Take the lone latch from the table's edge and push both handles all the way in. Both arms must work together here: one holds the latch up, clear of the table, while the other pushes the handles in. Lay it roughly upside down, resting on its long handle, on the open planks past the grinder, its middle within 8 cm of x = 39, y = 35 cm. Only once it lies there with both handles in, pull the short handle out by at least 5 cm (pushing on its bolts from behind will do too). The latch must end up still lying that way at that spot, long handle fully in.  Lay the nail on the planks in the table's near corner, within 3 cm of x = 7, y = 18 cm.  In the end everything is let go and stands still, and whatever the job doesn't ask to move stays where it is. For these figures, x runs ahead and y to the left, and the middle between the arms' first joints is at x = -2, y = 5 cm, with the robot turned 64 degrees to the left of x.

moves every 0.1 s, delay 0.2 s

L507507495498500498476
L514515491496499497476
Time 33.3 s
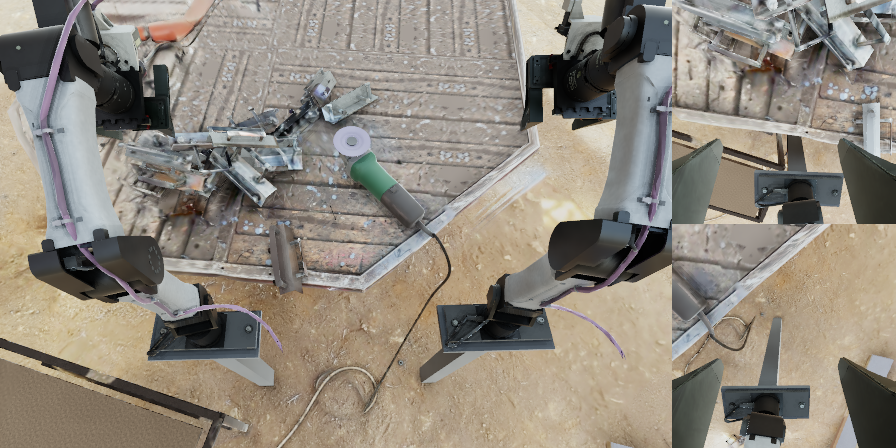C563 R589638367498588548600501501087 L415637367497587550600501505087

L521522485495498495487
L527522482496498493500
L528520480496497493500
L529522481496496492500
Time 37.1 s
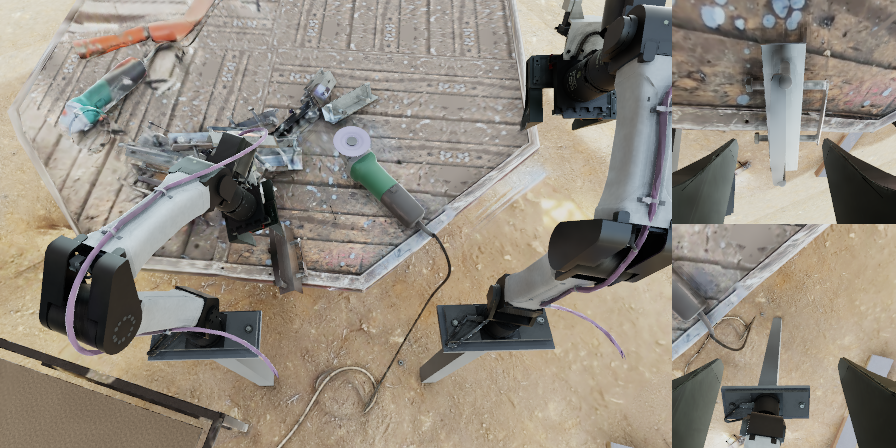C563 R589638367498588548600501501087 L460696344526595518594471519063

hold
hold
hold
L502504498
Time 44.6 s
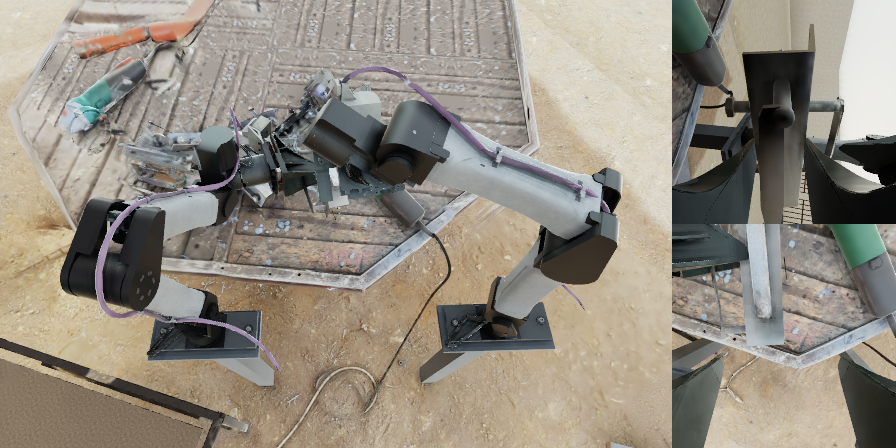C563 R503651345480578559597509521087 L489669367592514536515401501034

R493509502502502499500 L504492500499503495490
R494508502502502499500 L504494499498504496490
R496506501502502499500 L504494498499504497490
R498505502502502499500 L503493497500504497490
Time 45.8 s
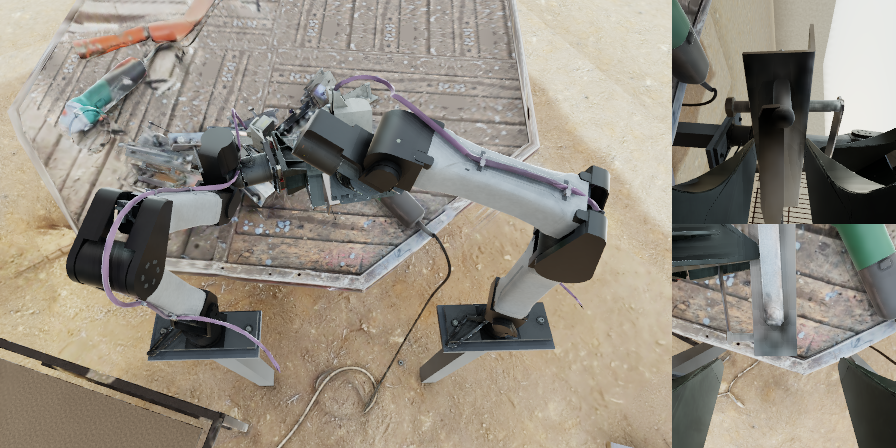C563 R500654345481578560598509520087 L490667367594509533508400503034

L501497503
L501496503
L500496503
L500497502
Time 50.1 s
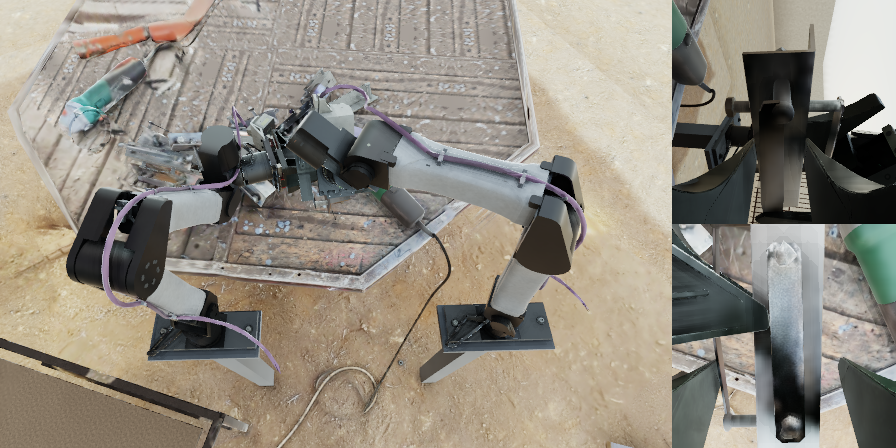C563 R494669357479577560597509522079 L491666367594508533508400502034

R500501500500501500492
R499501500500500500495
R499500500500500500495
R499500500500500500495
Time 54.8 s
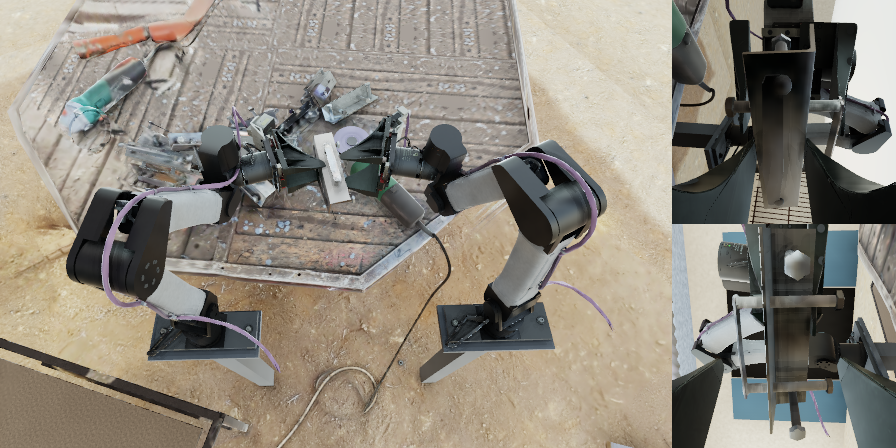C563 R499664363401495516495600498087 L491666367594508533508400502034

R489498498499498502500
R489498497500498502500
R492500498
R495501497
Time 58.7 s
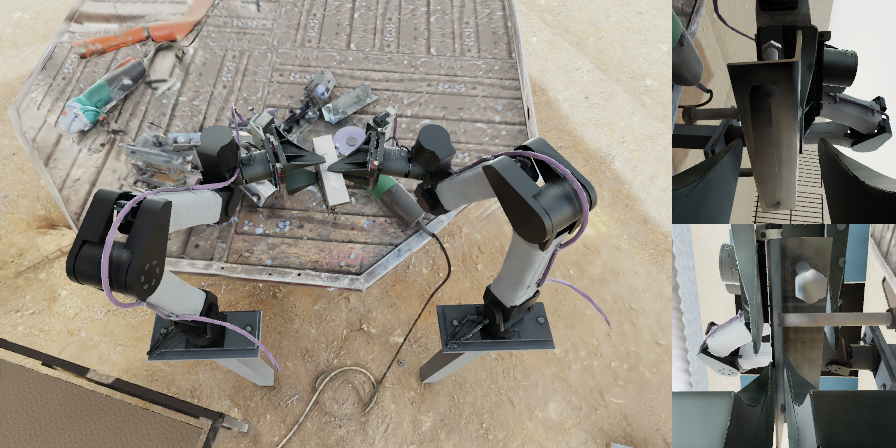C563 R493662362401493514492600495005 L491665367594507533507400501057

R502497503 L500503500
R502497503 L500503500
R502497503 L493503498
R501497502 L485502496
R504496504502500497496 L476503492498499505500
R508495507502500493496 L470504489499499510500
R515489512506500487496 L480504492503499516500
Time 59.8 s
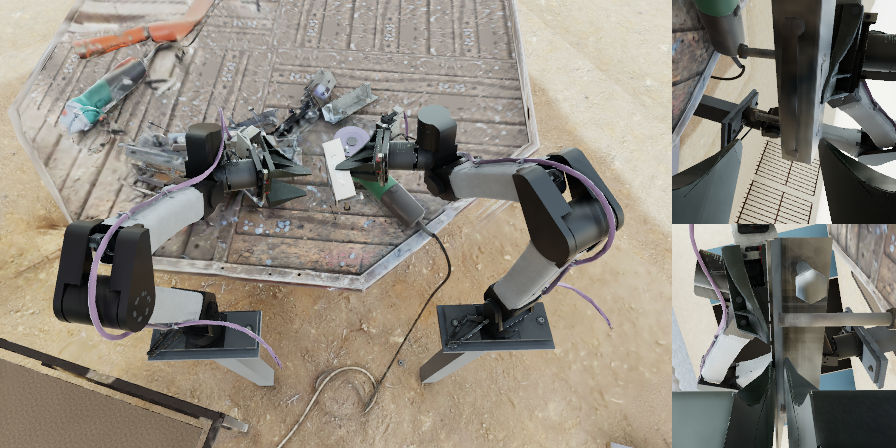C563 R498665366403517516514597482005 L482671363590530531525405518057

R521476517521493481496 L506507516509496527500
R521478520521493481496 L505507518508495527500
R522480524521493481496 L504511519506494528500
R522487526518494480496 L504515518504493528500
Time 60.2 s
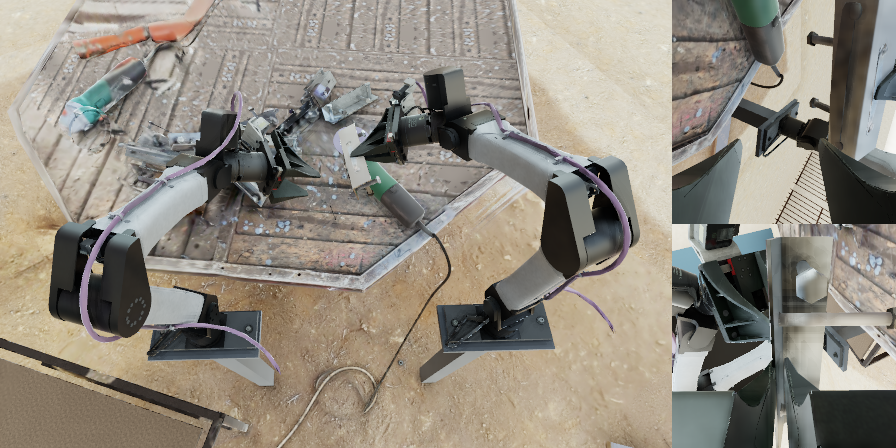C563 R506659370409539514538592490005 L485673363580551532549414515057

R522497528514494479496 L503516519503493528500
R523504529512495477496 L503516519503492528500
R523505529511495477496 L502516519503492528500
R524507530510496477496 L502517518503492528500
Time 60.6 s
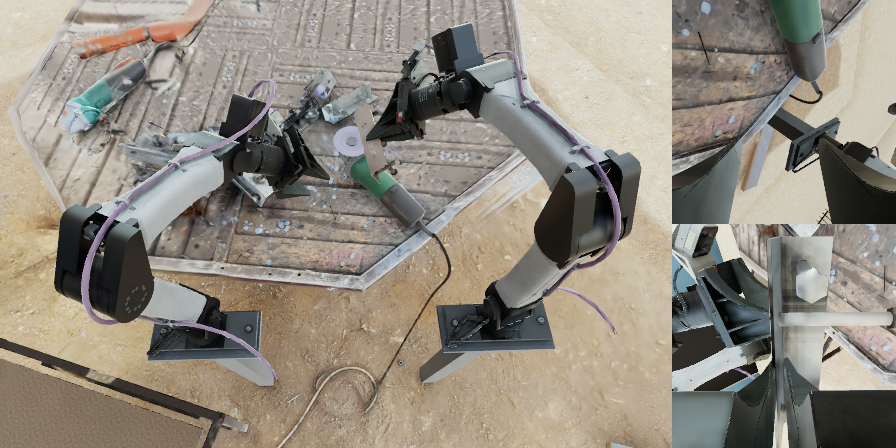C563 R513653375420558517559581503005 L488677365562572532571431517057

R525508530509496477496 L502518518502492528500
R527512530507497476496 L502521518502491528500
R528515530506498476496 L502523518502491528500
R529519530506498476496 L503530518503490527500
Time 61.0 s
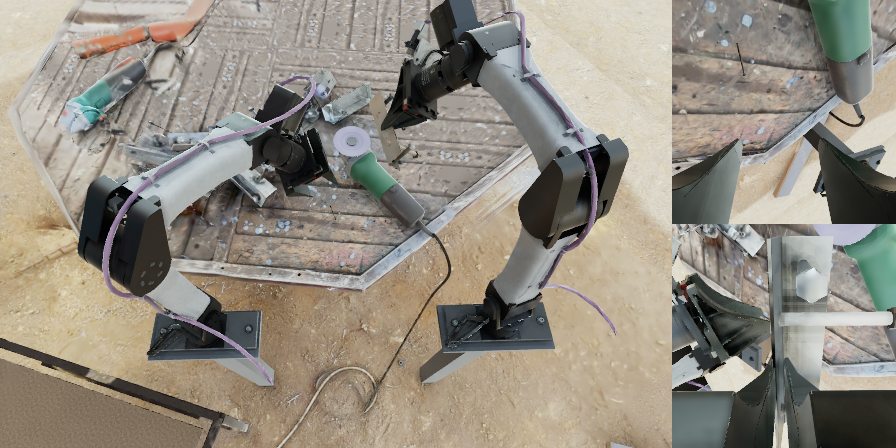C563 R521653382437575521578562511005 L490683367538587531587455520057

R530521529505498476496 L504536518503490527500
R522518522503498482496 L500526514503492519500
R520518520502499484496 L500527513504492517500
R520517519501499484496 L501529513504492516500
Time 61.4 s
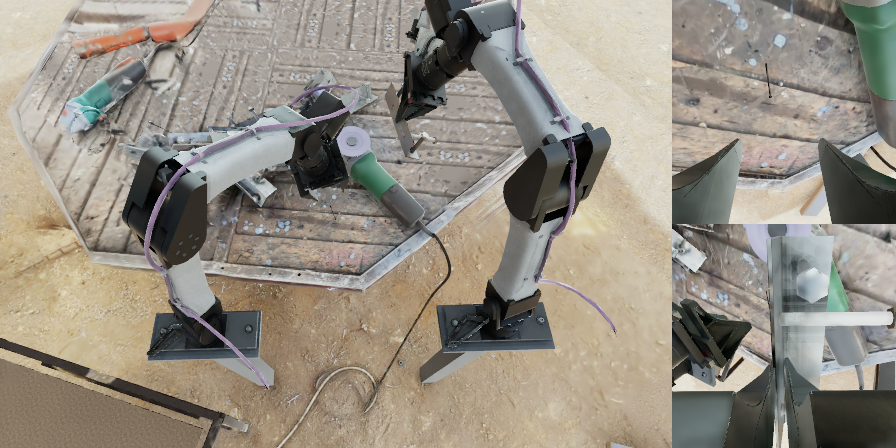C563 R529656389456586526590541516005 L493694369512595529595481524057

R521518519501499483496 L505536512503493518500
R524522522502499480496 L501528508502494514500
R528525524502499476496 L499513508503495508500
R531528525502499474496 L499499509504496503500
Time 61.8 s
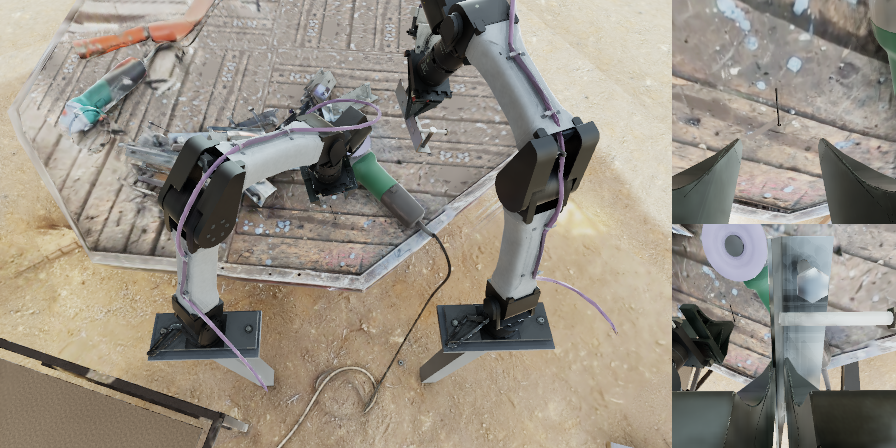C563 R534659394470591530595526517005 L494704371495596528596497527057

R534531526502499472496 L500497508504496502500
R534536525502499472496 L499499506503497502500
R533539525503499473496 L499499505503497502500
R527536516500499477496 L500500504502498502500
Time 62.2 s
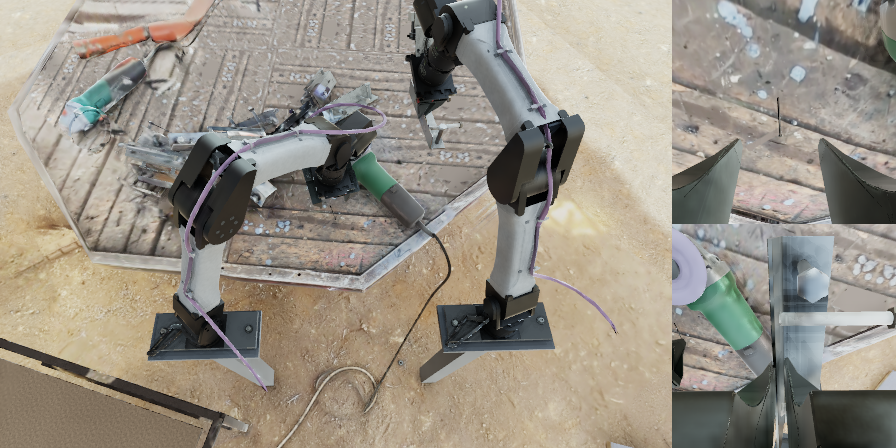C563 R543666401491593535599504517005 L494706372491595529596500528057

R525544508496499479496 L500501502
R522549508497499481496 L500502500
R521554508497499481496 L500502499
R518542502495499484496
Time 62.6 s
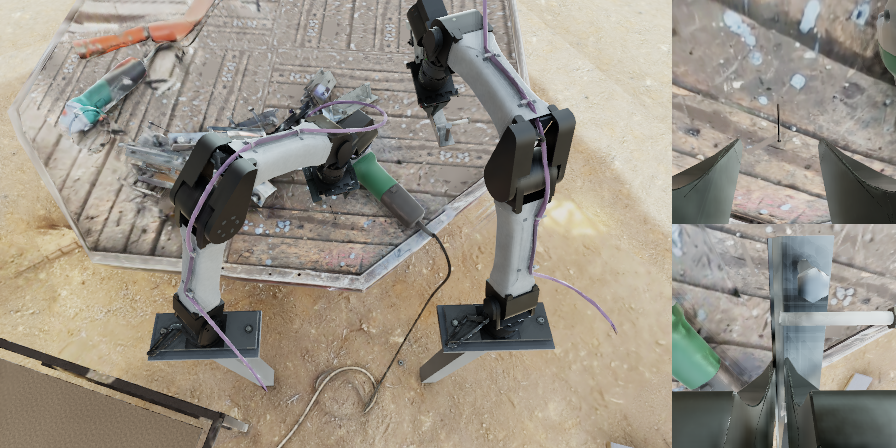C563 R549674408507591541598485515005 L493705373489594531595501531057

R515542500495499486496
R512546501496499488496
R512552499495499489496
R511545495494499489496
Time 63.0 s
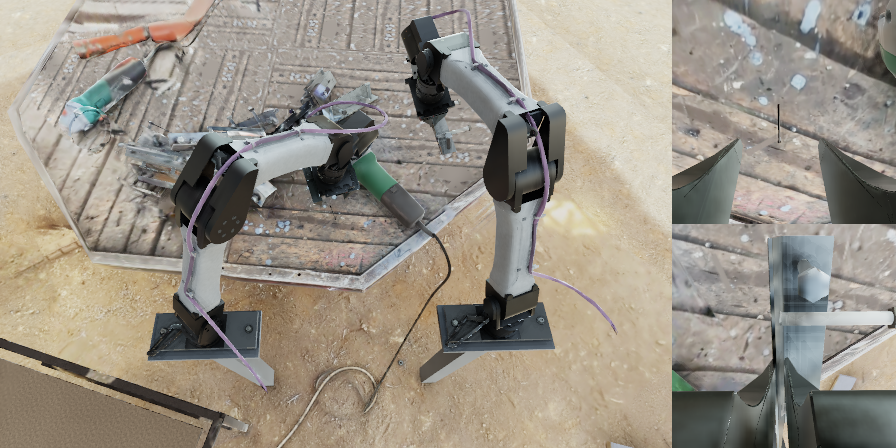C563 R553685410516589543596476514005 L493706373489594531595501531057

R511541495494499490496
R510537496495499491496
R509535497495498491496
R509534495494498491496
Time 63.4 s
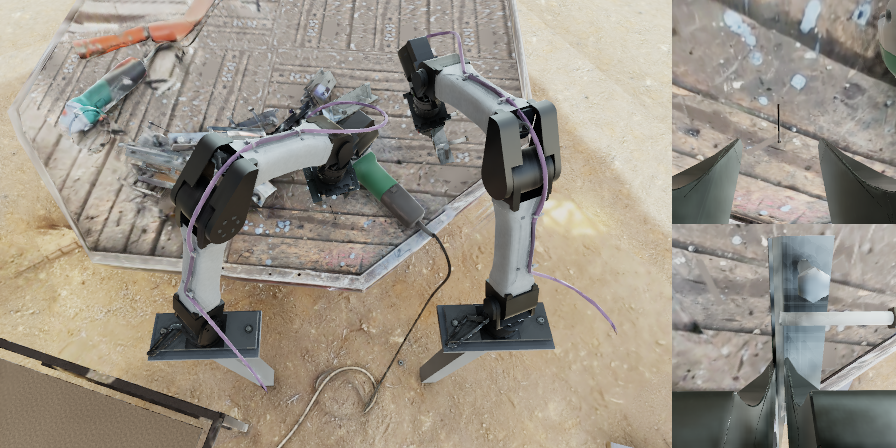C563 R554695411519588543595473514005 L493706373489594531595501531057

R509531495494499491496
R509528495494499492496
R509526496495499492496
R509526495495499492496
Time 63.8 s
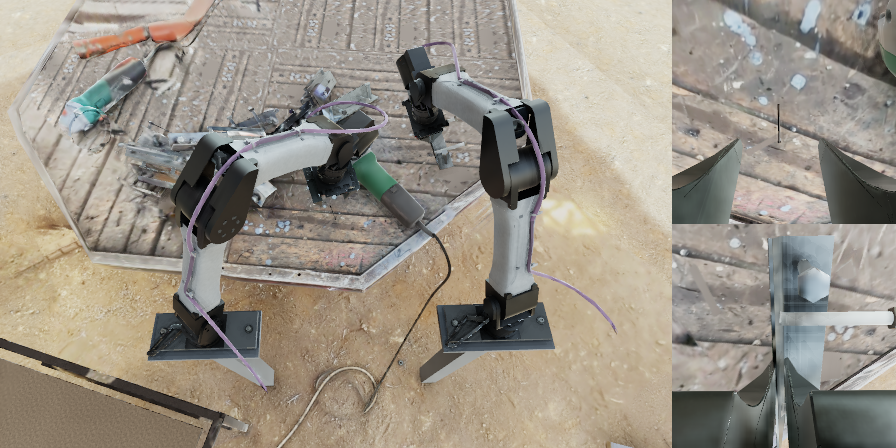C563 R555700411520588543595471515005 L493706373489594531595501531057

R509526495495499492496
R509527494495499492496
R509524494494499492496
R509521493494499492496
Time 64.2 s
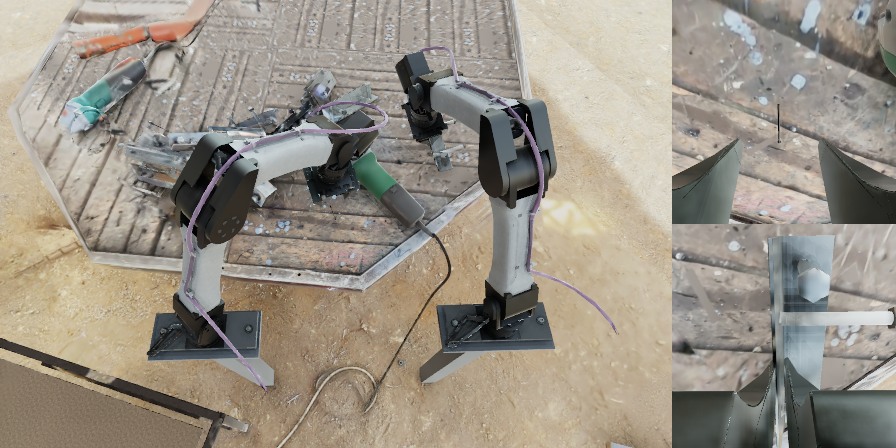C563 R555703412521588543594470514005 L493706373489594531595501531057

R508518494494499492496
R508516494495499493496
R508516494495499493496
R508516494495499493496
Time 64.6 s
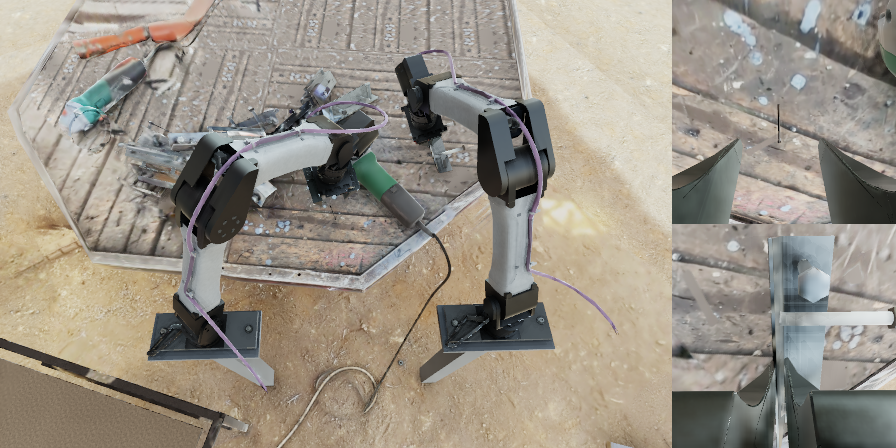C563 R555705412521588543594470514005 L493706373489594531595501531057

R506514495495499494496
R504509495497499496496
R502503498
hold
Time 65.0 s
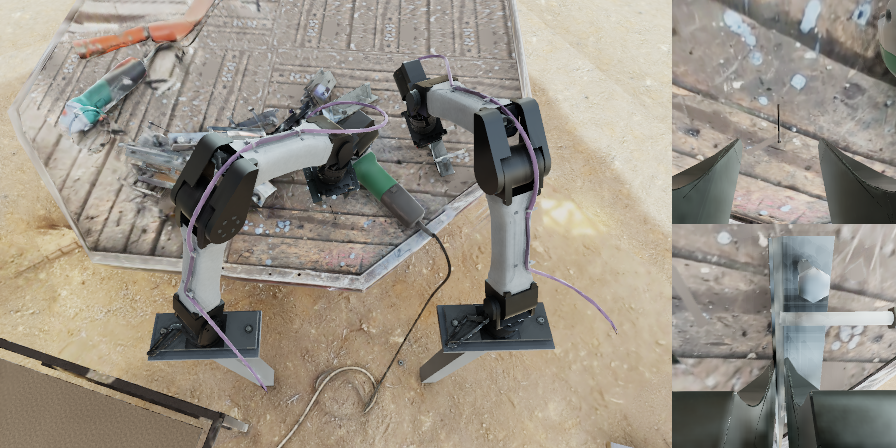C563 R557708411525588540593466516005 L493706373489594531595501531057

R499498501
R499498501
R499498501
R499498501
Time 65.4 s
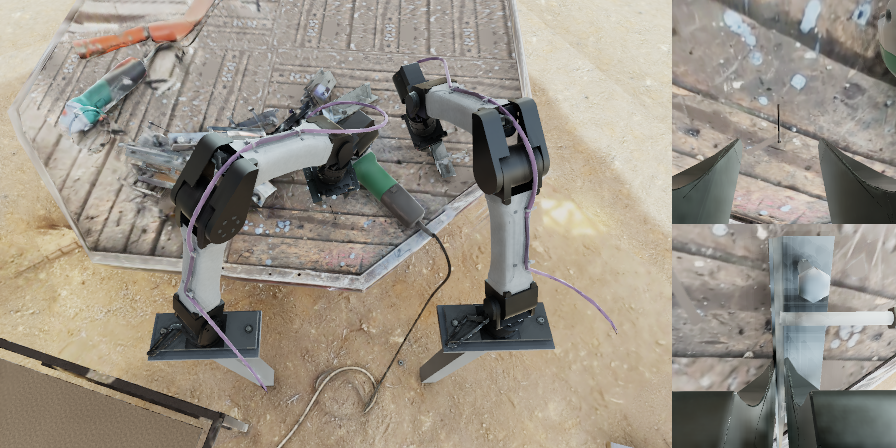C563 R557709410527588539592464517005 L493706373489594531595501531057

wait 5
R500501500
R500503499
R500505498
R500506498
R500506498
R500507498
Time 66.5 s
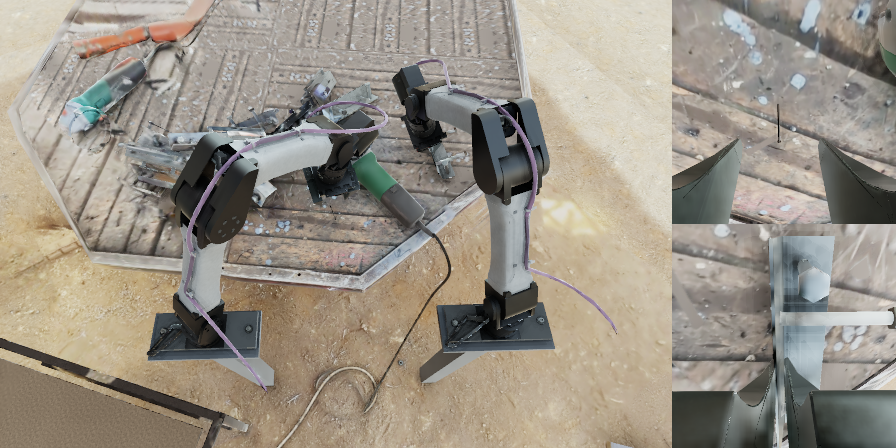C563 R557710410527588540592464517005 L493706373489594531595501531057

R500507497
R500507498
R500508498
R500509498
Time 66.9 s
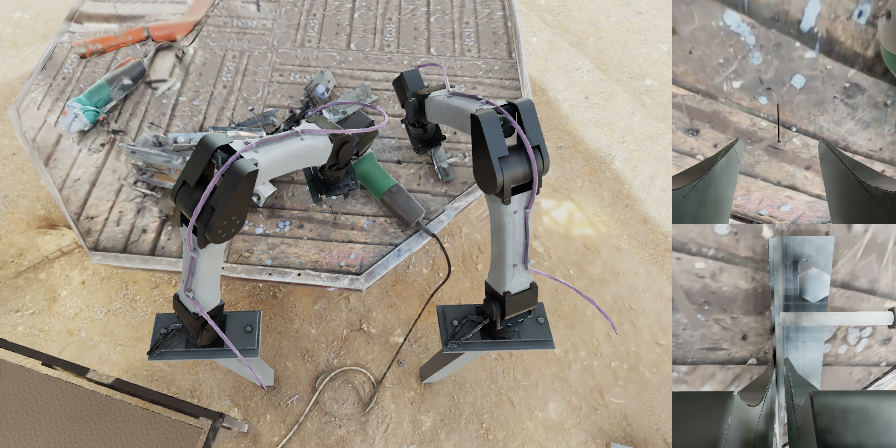C563 R558712410526588540592465517005 L493706373489594531595501531057

R500510497
R500511496
R500511495
R500511495497500501496
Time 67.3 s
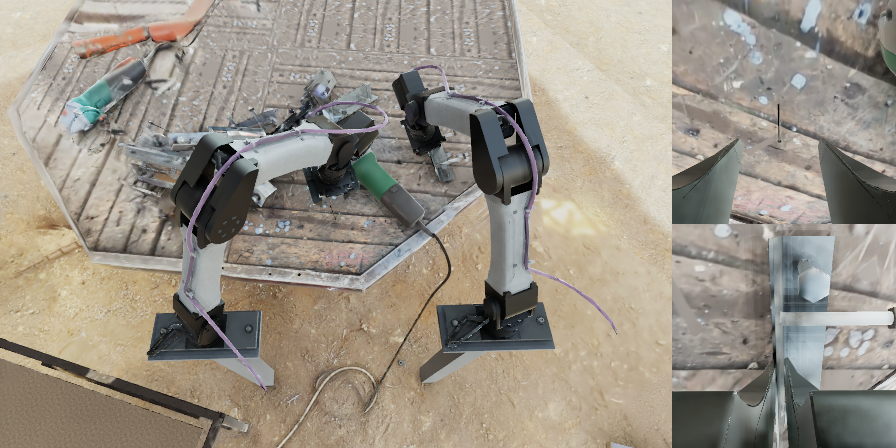C563 R558713410527587541592464516005 L493706373489594531595501531057

R500510495497500501496
R500510495497500502496
R500510495497500502496
R500510495497500502496
R500500500500500500496
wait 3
R500499500500500500540 L500503500500500500467
R499497500500500500540 L500506499500500500467
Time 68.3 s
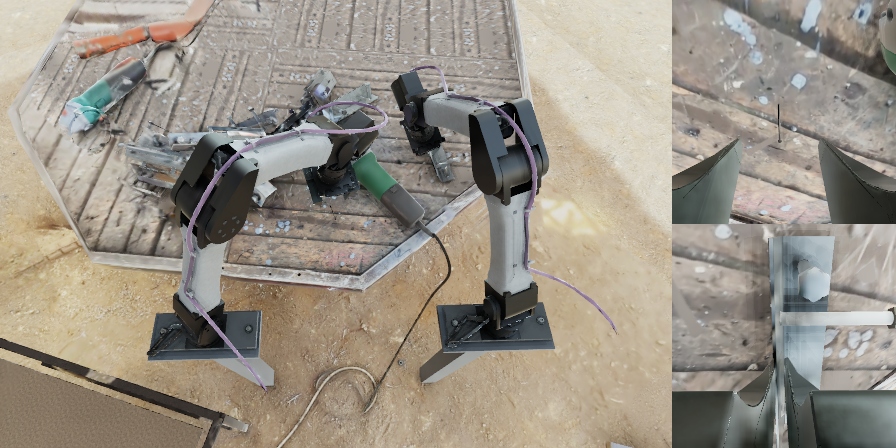C563 R558713410528586542591463516005 L493706373489594531595501531057

R497491500500504502534 L500511498500500499481
R494484500500507505507 L501515498
R490473505502514510500 L500516498
R486465510505520514500 L500516497
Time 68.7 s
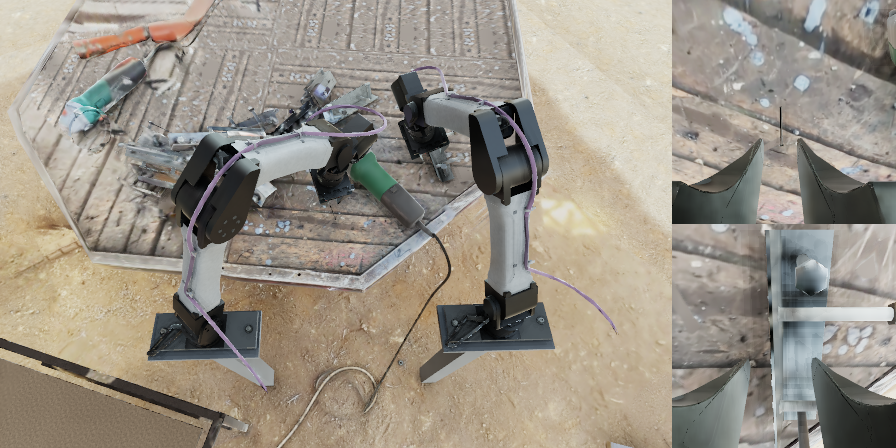C563 R558713409529587540591462516048 L493708372489595531595501531025

R490470511506524517500 L501510498
R495479510505525518500 L502505499
R502489508504526519500 L503500502
R508494508503527519500 L502499502
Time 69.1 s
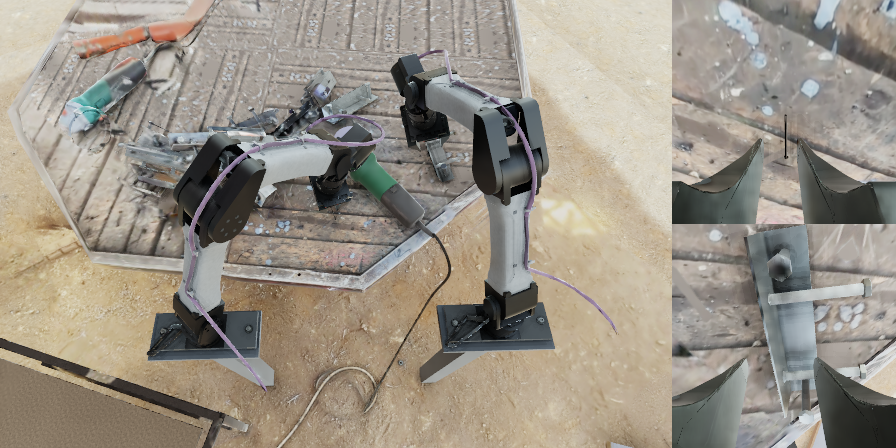C563 R555704410528589537595470500050 L492713371488595530595502530025

R510497507502527519500 L502499502
R509498507502526519500 L502499502
R509499508502526519500 L502499502
R509499507501526519500
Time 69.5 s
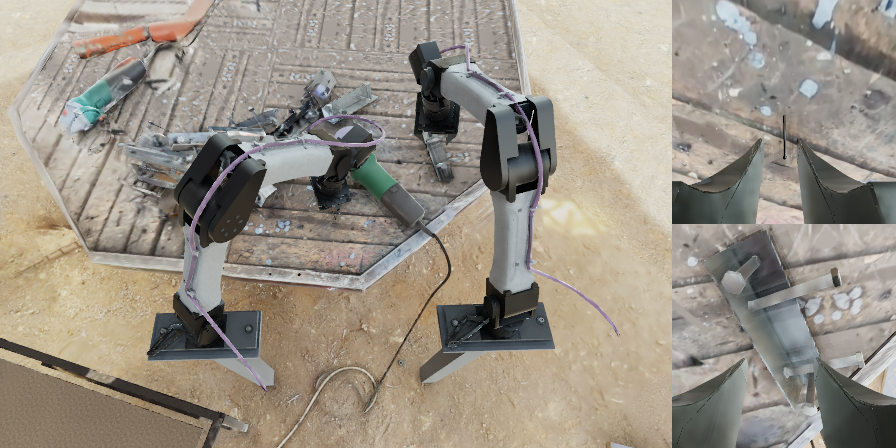C563 R559701411524592532595484475050 L493713371489595530595502530025

R509499507502526519500
R509500507502526519500
R509500506501525520500
R509499506501525520500
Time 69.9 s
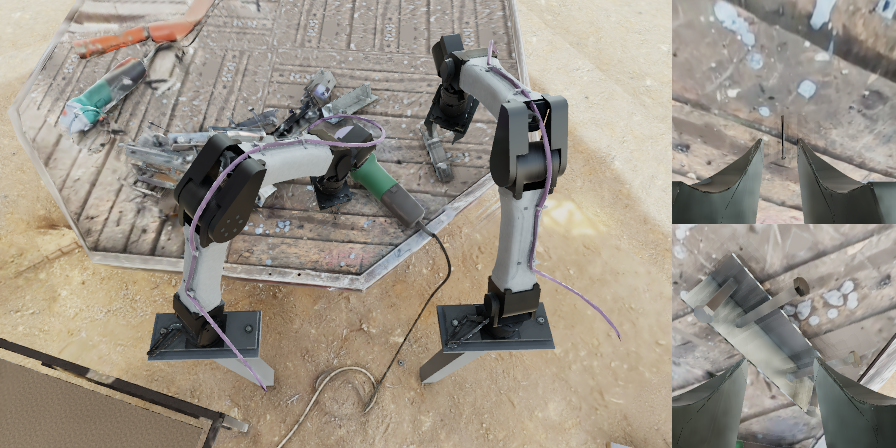C563 R564700413518594529587499451050 L493713371489595530595501530025

R509498506501525519500
R508497506501525519500
R508497506501525519500
R509497506501526520500
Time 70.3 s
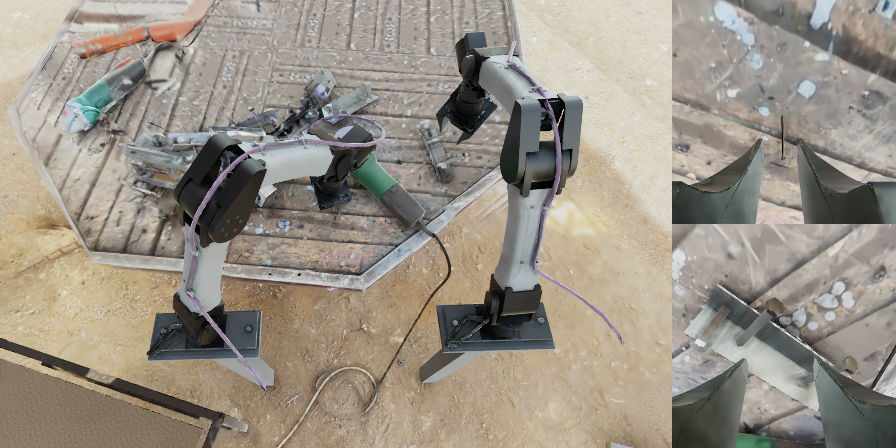C563 R569700415510596527571512431050 L493713371489595530595501530025

R509500507501526520500
R507503508501526520500
R502509507500522518500
R498514506499518515500
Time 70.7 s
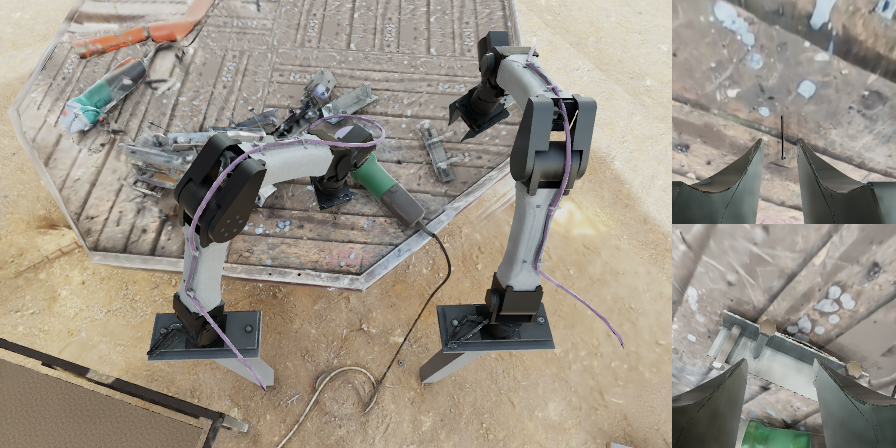C563 R573700418502596527549523416050 L493713371489595530595501530025

R496516505498515513500
R496516502497511510500
R497518501496508509500
R498519501496507508500
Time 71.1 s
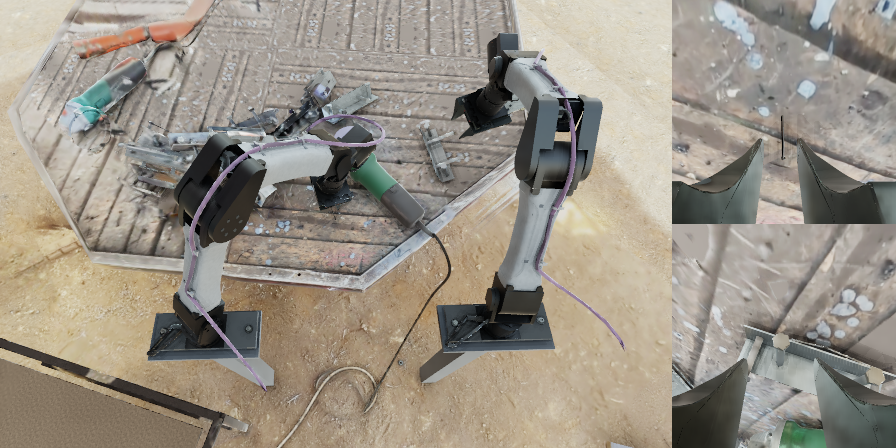C563 R574700421497595530531530410050 L493713371489595530595501530025

R498520501497507508500
R499520501497507508500
R499520500496506507500
R499519499496505506500
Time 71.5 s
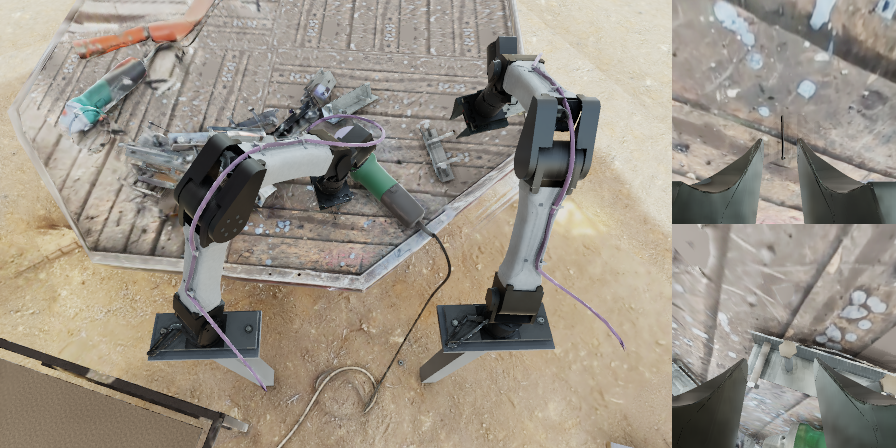C563 R573702422495595531525532408050 L493713371489595530595501530025

R499516498496504506500
R499514497496503505500
R499513496496502505500
R500513496496502504500
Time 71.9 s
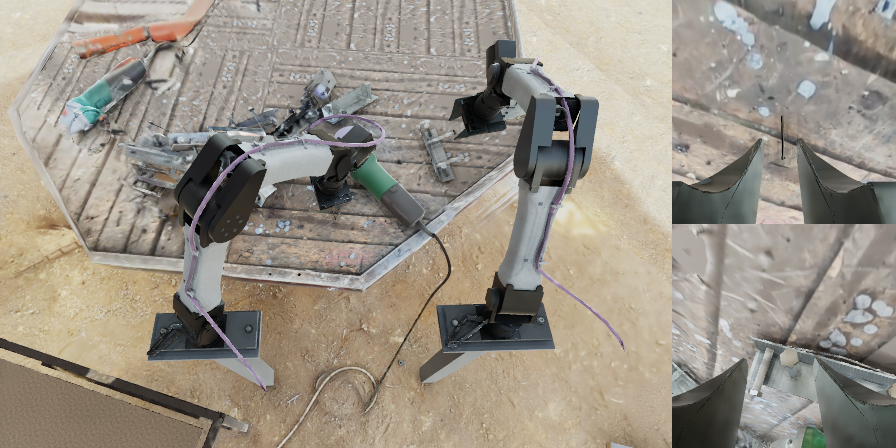C563 R573704423494595531521532408050 L493713371489595530595501530025

R500513496496502504500
R500511497497501504500
R499506498498501503500
R499502499
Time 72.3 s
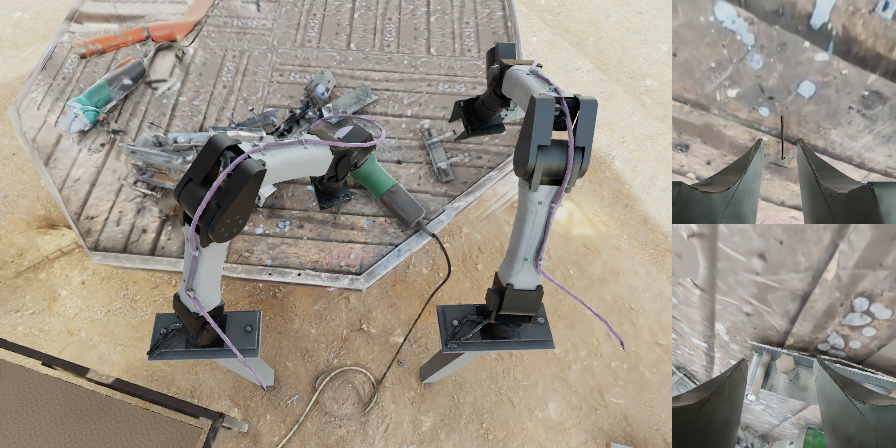C563 R573706423493595530520531407050 L493713371489595530595501530025

hold
hold
hold
hold
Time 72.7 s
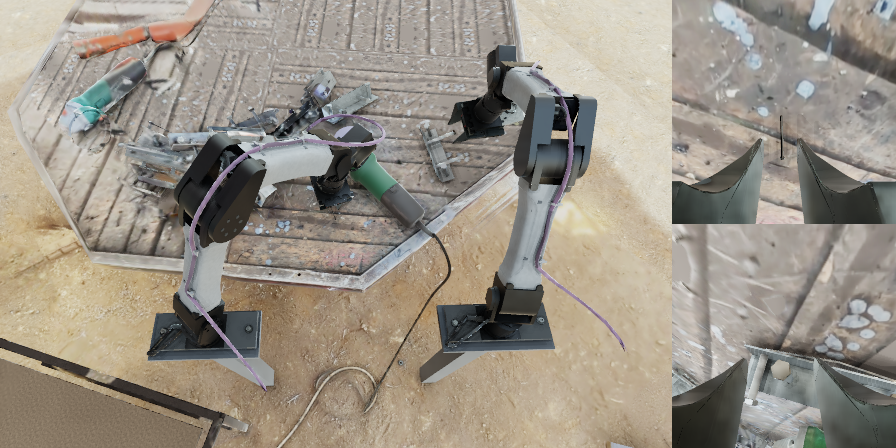C563 R573707422491595528518530406050 L493713372489595531595501530025

L499503499
L499505499
L498507498
L496510496
L494512494
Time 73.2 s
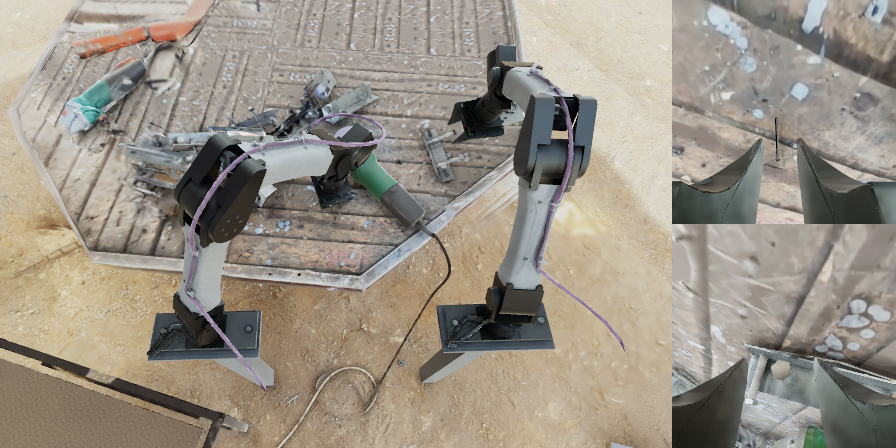C563 R573707422491595528518530406050 L494713373490594532595499530025

L492514493498500503500
L491515491498500503500
L489517490497500504500
L489515489497500504500
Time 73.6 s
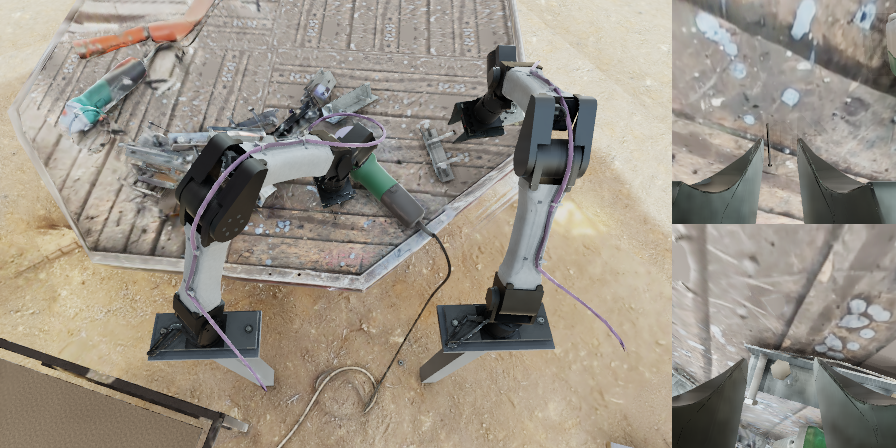C563 R573707422491595528518530406050 L495714374492594533595497530025

L490512490497500504500
L500500500500500500500
hold
L499499500
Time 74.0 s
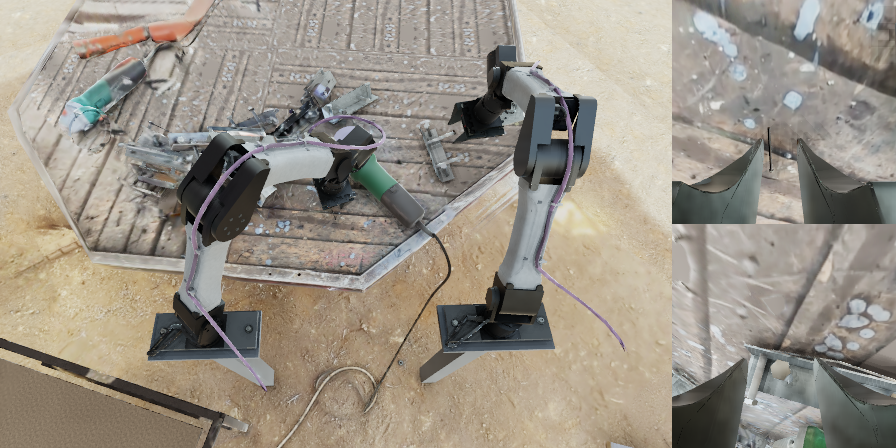C563 R573707422491595528518530406050 L495715373492594533595498530025

L500499500
R500500500500500500460 L500499499500500500476
R500500500500500500460 L500499499500500500476
R500500500500500500468 L499500499500500500491
R500500500500500500486
R500500500500500500486
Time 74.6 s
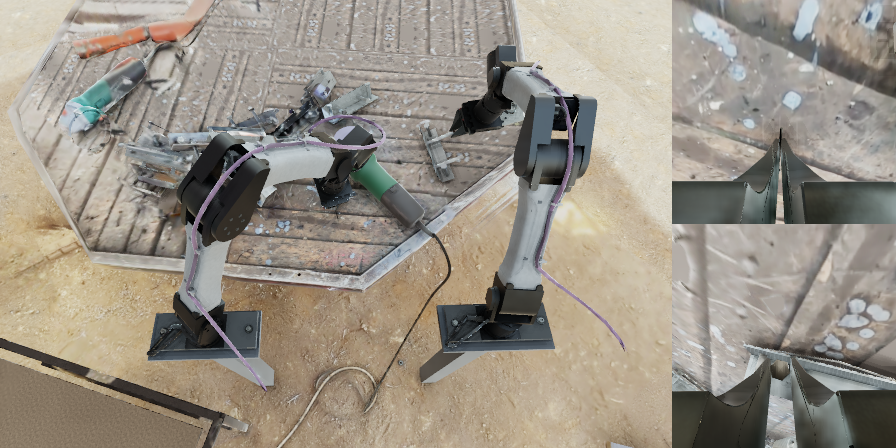C563 R573707422490595528518530406015 L495715374492594533595498530001

R500500500500500500486
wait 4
R500504500 L499493499
R500509500 L499485499
R499514500 L502475491
R498517499 L509465485
R496518499 L517467476503500497500
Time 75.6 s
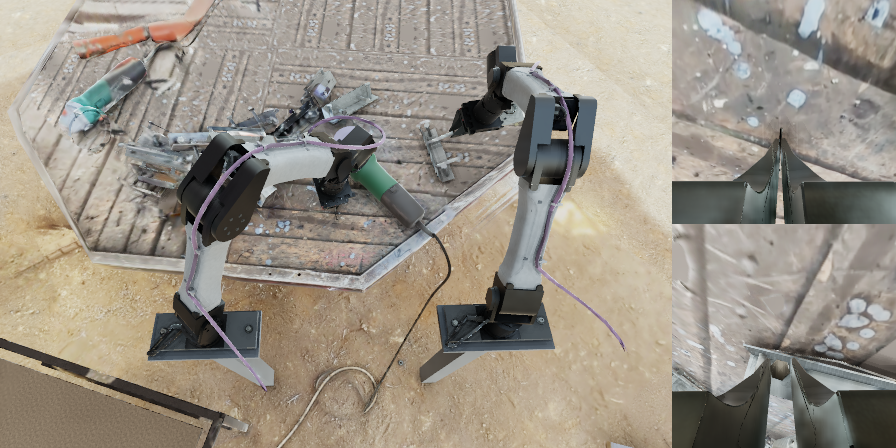C563 R573708422490595528518530406015 L494715372490594531595500530001

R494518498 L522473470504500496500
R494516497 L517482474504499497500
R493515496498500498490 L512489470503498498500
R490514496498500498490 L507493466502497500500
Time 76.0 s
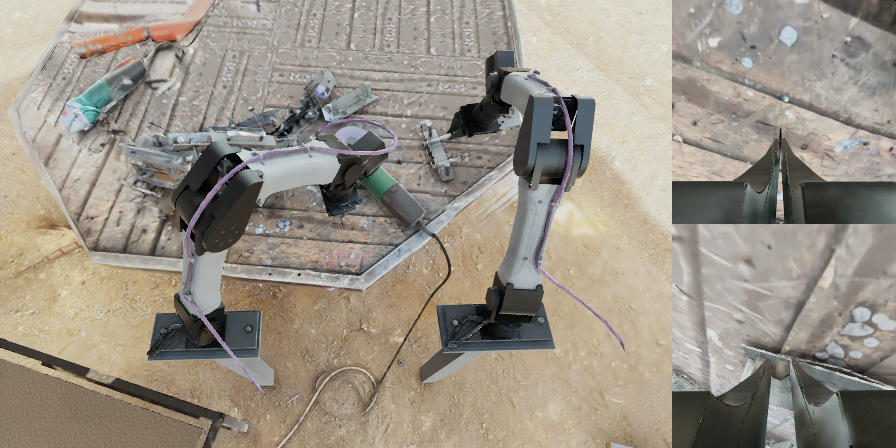C563 R572710423488595530517531407014 L499709363492595531596499528001

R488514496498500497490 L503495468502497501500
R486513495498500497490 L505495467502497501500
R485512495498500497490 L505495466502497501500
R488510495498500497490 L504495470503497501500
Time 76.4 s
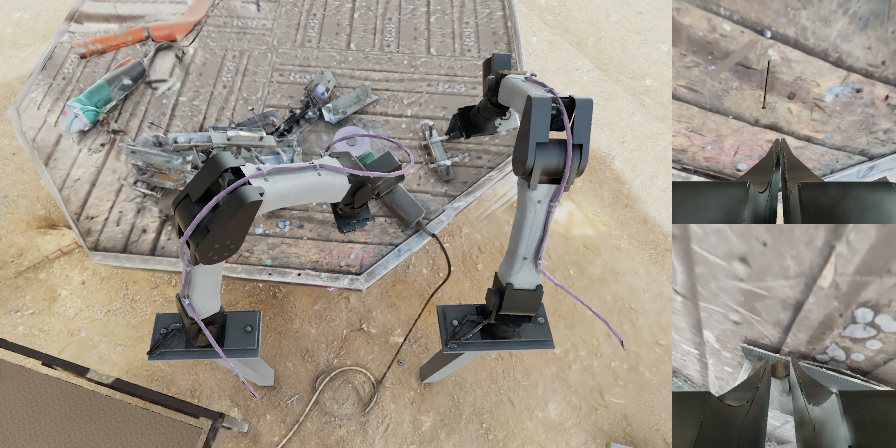C563 R570712422488595530517532407014 L505707353494595532596497528000

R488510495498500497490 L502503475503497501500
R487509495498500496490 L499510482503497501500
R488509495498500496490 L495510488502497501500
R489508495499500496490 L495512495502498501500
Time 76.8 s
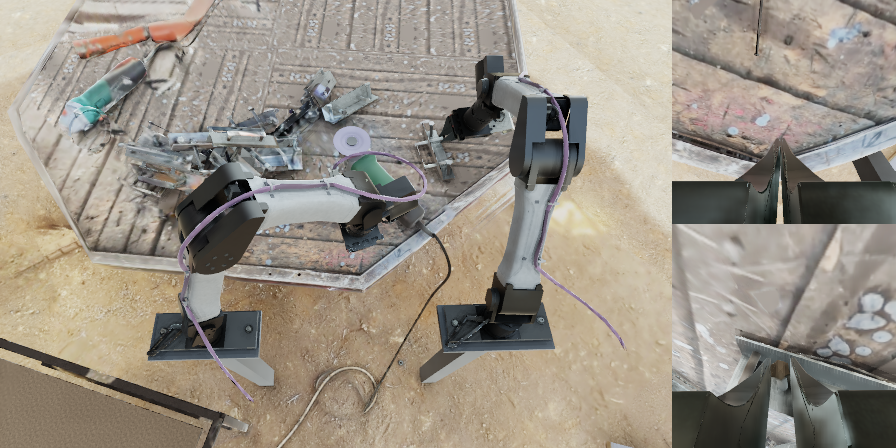C563 R567713422487595529517531406014 L509708342493595532596497528000

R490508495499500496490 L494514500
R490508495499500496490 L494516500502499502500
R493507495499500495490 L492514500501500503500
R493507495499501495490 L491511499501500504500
